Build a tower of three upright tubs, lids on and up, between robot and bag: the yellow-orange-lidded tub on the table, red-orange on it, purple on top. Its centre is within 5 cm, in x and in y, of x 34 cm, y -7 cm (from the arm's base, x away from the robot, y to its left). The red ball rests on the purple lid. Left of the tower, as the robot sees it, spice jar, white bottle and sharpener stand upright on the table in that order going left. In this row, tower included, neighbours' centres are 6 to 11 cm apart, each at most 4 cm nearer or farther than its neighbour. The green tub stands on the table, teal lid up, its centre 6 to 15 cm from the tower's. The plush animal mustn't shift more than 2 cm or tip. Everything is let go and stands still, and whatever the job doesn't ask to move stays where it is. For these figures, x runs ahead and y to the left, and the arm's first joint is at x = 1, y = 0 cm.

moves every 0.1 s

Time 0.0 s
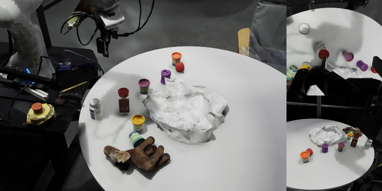C543 R469660483502597524532476592089e366549513

R504506495498503501478
R509511490497506501478
R515522483494511502481
R520531478492515503492
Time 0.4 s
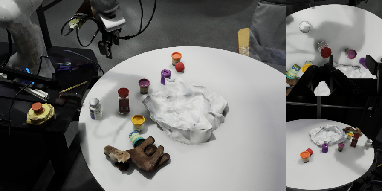C543 R471663481504597522537478590066e370549512

R518531478492515504500
R516537478491516505500
R515540477490517505500
R513536479491515504500
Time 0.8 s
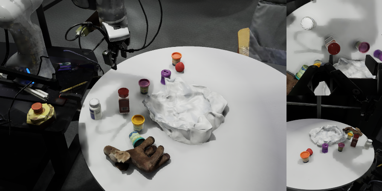C543 R476673476504599514551486585066e380548510

R509536483491515504500
R505533486492513504500
R503529489493512503500
R502524491494510502500
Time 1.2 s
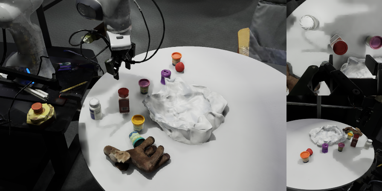C543 R479683474502600507562493578066e390548508

R501520492494509502500
R500513492495507501500
R499510493496506501500
R499509494497505501500
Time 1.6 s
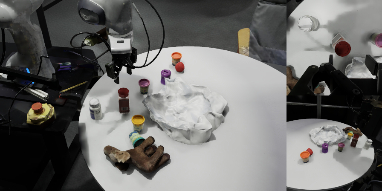C543 R479687473500600504566497575066e394548507

R499509494497505501500
R499510494496505501500
R499511495496505501500
R499510495496504500500
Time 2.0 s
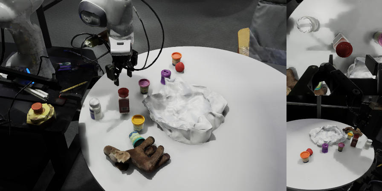C543 R479690473500600502569499572066e396548507

R499507495497503500500
R498504495
R498501495
R499500495
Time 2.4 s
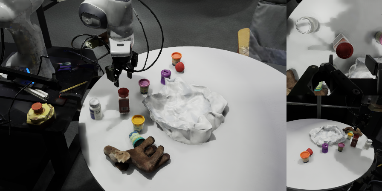C543 R479691473500600501570499571066e397549506

R499500495
R499500495
R499500496
R499500498
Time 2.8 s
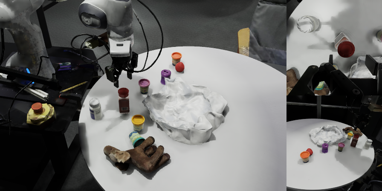C543 R479691472500600500571500571066e397549506

hold
hold
hold
R499508500
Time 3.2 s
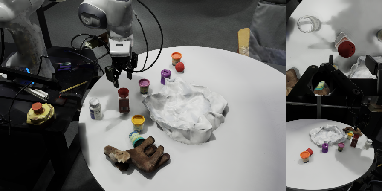C543 R479691471500600499571501570066e398549506

R499516500
R499523501
R499526501
R500525500
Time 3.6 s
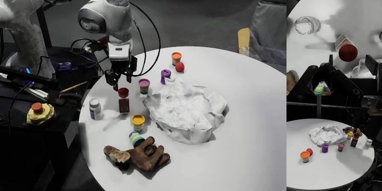C543 R478697472500600499571501571066e401549505

R501522500
R502518500
R502514500
R502512500
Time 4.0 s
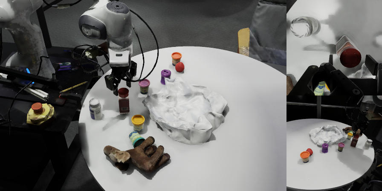C543 R478702472500600499571501571066e406551503

R503510500
R503510500
R503509500
R503507500501500500487
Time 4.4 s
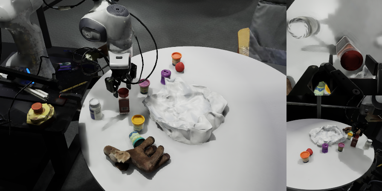C543 R478704472500600499571501571065e408552502

R503504500501500500487
R503502500501500500491
R503501500
R503501500
R503501500
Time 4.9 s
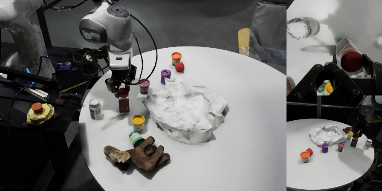C543 R477705472500600499571501571054e409552502

R503501500
R503501500
R502500500
hold
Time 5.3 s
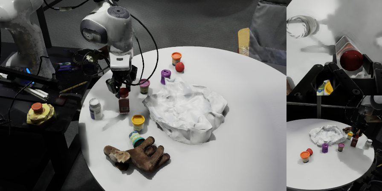C543 R478705471500600500571500570054e410552502

R500500501500500500460
R499500501500500500460
R499500501500500500460
R499500501500500500460
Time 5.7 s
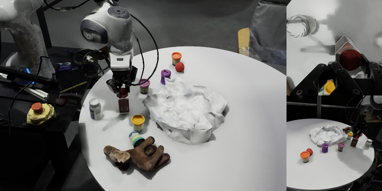C543 R478705471500600500571500571044e410552502

R499500501500500500460
R499500501500500500460
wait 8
R499490502500502500490
R499480503
R500474517500508500490
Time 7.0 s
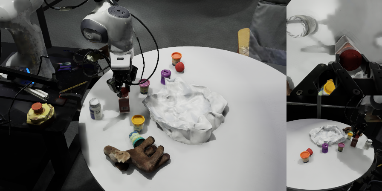C543 R479705472500600500571500570044e409552503

R501468529500514500490
R501468537500516500490
R500475544500517500490
R499484545500517501490
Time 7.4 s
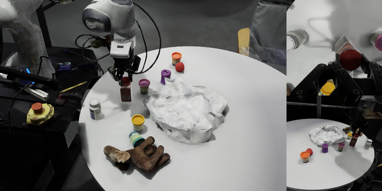C543 R481699483500600500581499559044e404550506

R498491542500517501490
R498494532500514501490
R498501523499511501490
R499505515499509500490
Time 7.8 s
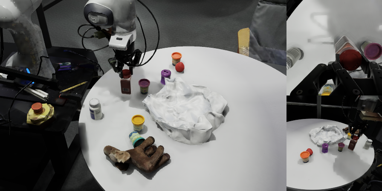C543 R481699493499600501587500549044e402549509

R500508511499508500490
R502509509499506499490
R503510508499505499490
R504508506499504499490
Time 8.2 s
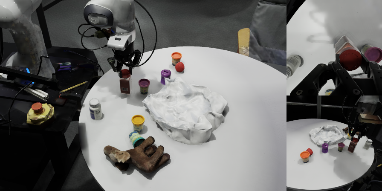C543 R480701496499600501590500545044e404550509

R504508504499503500490
R504508502
R505509500
R505509500
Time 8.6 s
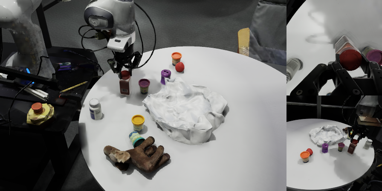C543 R480704497499600501590501543044e406550509

R506506500
R506503499
R506501499
R507499499
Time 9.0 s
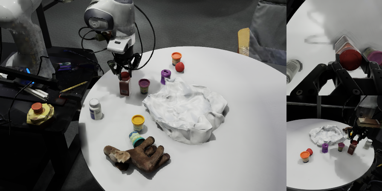C543 R479705497499600501590501543044e408551508

R507499499
R507499499
R506499499
R504500498
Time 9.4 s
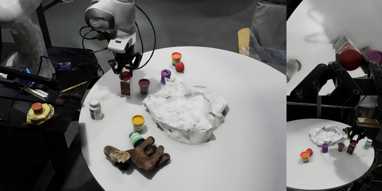C543 R481705497499600500590500543044e408551508

R502500498
R501500497
R500500498
R499500498
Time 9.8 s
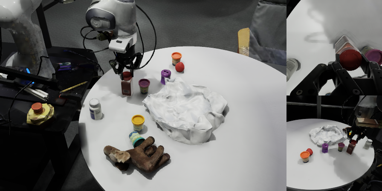C543 R481705497499600500591501542044e409551508

hold
hold
hold
hold
hold
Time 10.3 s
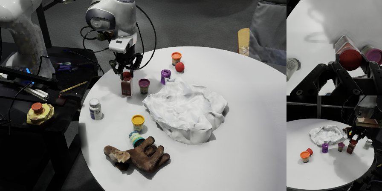C543 R481705497499600500591501542044e409551508

R499500500500500500519
R499500500500500500519
R499500500500500500519
R499500500500500500511
